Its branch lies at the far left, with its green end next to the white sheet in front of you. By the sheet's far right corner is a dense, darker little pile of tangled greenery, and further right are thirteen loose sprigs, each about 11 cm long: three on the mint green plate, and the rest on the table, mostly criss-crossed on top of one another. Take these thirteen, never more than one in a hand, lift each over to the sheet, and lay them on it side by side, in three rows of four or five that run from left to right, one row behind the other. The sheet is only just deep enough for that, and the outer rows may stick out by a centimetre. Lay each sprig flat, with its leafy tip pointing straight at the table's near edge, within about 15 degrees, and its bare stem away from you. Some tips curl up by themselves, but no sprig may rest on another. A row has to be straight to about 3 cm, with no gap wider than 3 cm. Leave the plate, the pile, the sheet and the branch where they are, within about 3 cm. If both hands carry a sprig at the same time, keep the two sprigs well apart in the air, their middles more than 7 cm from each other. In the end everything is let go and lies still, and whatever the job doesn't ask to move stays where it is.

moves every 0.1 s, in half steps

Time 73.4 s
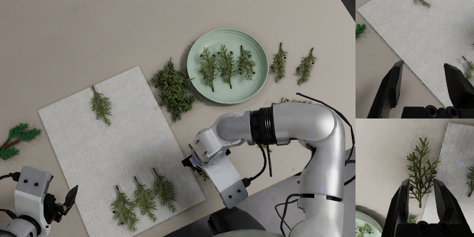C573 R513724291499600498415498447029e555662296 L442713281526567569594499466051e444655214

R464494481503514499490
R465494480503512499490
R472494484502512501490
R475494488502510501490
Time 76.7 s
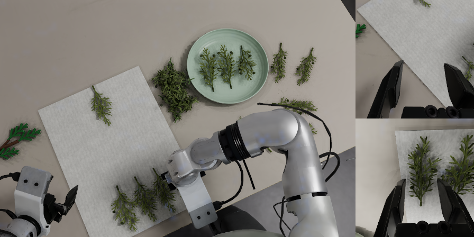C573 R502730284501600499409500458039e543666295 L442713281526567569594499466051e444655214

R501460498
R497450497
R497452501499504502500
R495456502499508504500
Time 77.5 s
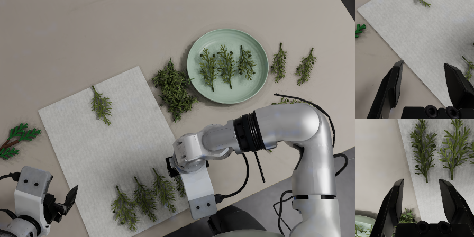C573 R503721289493600498404493474044e549661296 L442713281526567569594499466051e444655214

R497492540496542520500
R497490540496542520500
R497490540496540520500
R499490540496540520500
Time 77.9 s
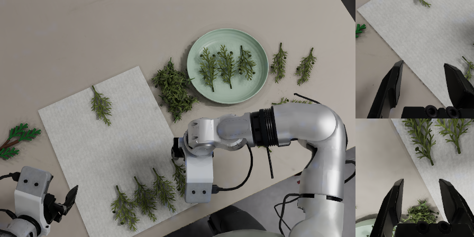C573 R504720295484599499401484497044e555662296 L442713281526567569594499466051e444655214

R499488540497540523500
R500488543497542523500
R500486543497540523500
R500486543497540523500
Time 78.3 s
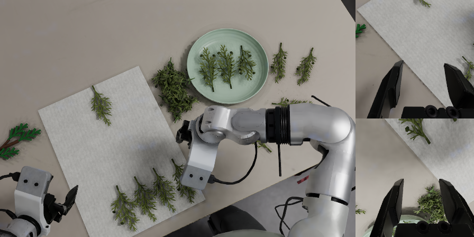C573 R505719303471596503407471524044e562663294 L442713281526567569594499466051e444655214

R501486546499540525500
R503486546499540525500
R505486547499540525500
R506484545499540525500
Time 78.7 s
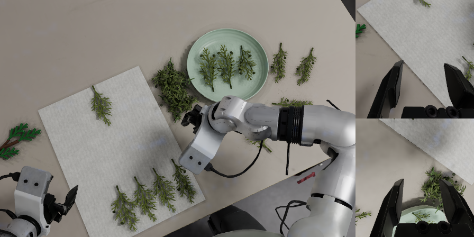C573 R507718311461591511421461546044e567664293 L442713281526567569594499466051e444655214

R506484545499540523500
R509482549501542524500
R509482547500542526500e522518489
R514482551500542526500e522518487
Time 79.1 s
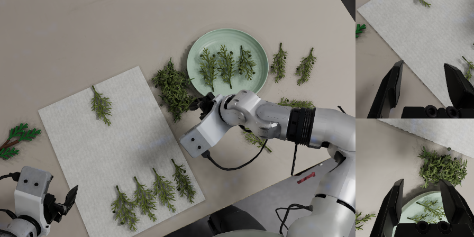C573 R509718319453586521440452565044e571666291 L442713281526567569594499466051e444655214

R513480548500540526500
R514476551503540525500
R519478550503542525500
R519480549503540525500
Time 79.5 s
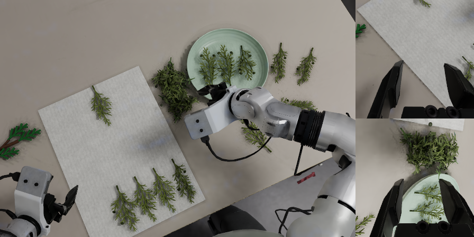C573 R513716326449579533465446576044e574669289 L442713281526567569594499466051e444655214

R524480548501540524500
R525480546501542524500
R526478547502542527500
R529478546502542527500
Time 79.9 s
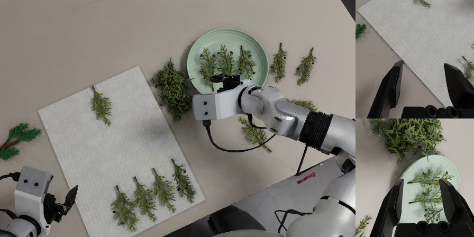C573 R517715334448573545492443582044e576671287 L442713281526567569594499466051e444655214

R532480545503542525500
R532480545503542525500
R535480542503542525500
R538480541503540525500
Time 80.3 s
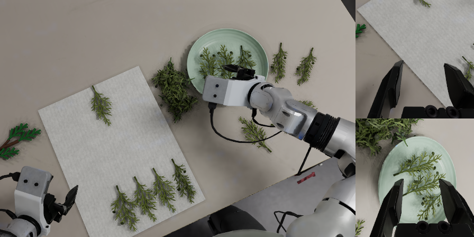C573 R524714340452566558520444580044e578673285 L442713281526567569594499466051e444655214

R536482538503540525500
R540482540504542523500
R542482536504542523500
R541484533503540525500
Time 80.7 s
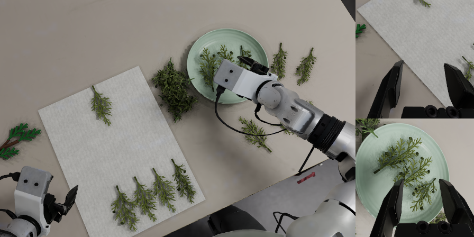C573 R531714346461560569546448572044e580676284 L442713281526567569594499466051e444655214

R541486531503540525500
R542484530503540525500
R545484529503542525500e503526488
R546488525503542525500e501528487
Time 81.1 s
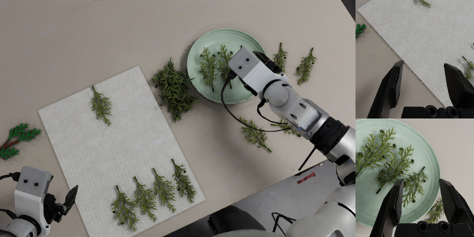C573 R539714350471556578569456558044e580679282 L442713281526567569594499466051e444655214

R549490524503542525500
R551486523504542523500
R551492518502542522500
R551496514502542522500
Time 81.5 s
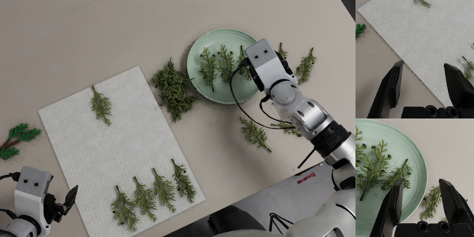C573 R546714353483554583584464540044e580683280 L442713281526567569594499466051e444655214

R551500512500542522500
R552500510499542523500
R553500508502542522500
R553502506502542522500
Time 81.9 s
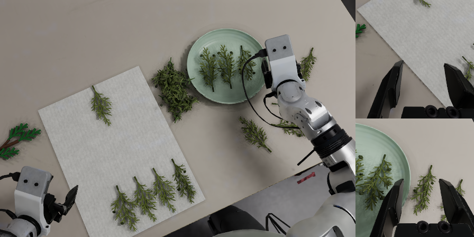C573 R556717354500554584596476515044e579687278 L442713281526567569594499466051e444655214

R552502504500542522500
R554502504500542522500
R552506499500542522500
R551510497499540519500
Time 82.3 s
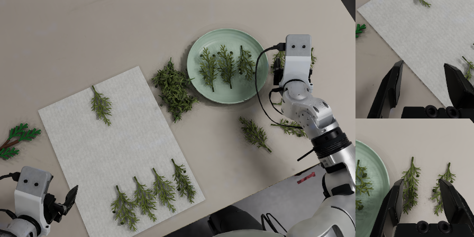C573 R565720354515557581599488490044e578690277 L442713281526567569594499466051e444655214

R534500501501526513500
R530502499500524511500
R527504498500522511500
R523504496501520509500
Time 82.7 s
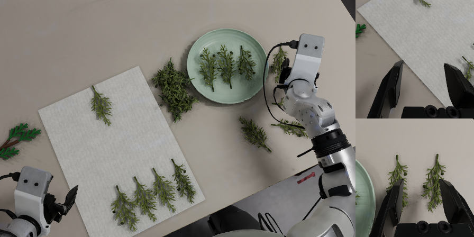C573 R571722353523560577597494476044e577692277 L442713281526567569594499466051e444655214

R520502497501518507500
R519500497501514507500
R516500498501514507500
R512498498502510505500
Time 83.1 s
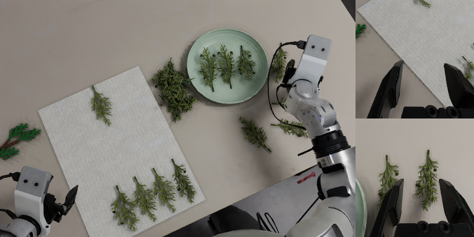C573 R573723352527561574595497468044e577692276 L442713281526567569594499466051e444655214

R512498498500510504500
R512498498500510504500
R509500499500508504500
R504496501503506503500
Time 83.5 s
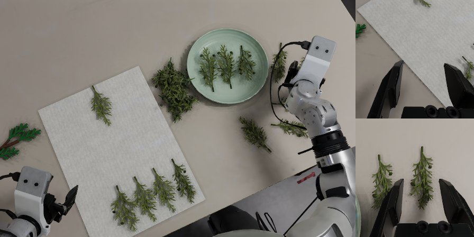C573 R576724351531563571592498462044e576693276 L442713281526567569594499466051e444655214

R504494501
R501492503
R501492503
R499492504
R499492504
R499492504
R499492504
R499492504
R499492504
R499492504
R499492504
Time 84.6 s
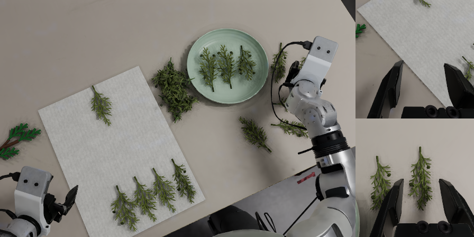C573 R576724351531563571592499460044e576693276 L442713281526567569594499466051e444655214

R499494502
R499496502
hold
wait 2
R503508499
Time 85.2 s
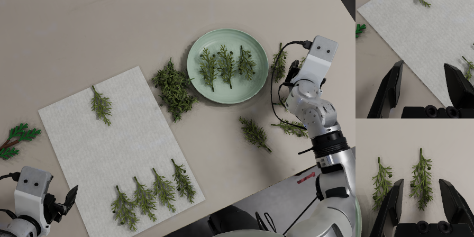C573 R576724351531562572592500460044e576693276 L442713281526567569594499466051e444655214

R503516497
R505526498
R501534496
R499534497
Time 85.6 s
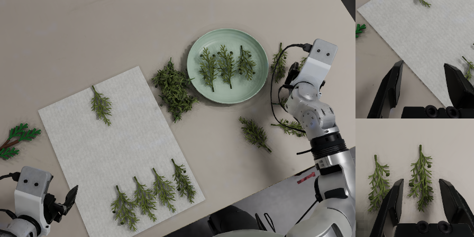C573 R576727351531562572592501460044e576694275 L442713281526567569594499466051e444655214

R501532498
R501526498
R501520498
R499512497498500499460
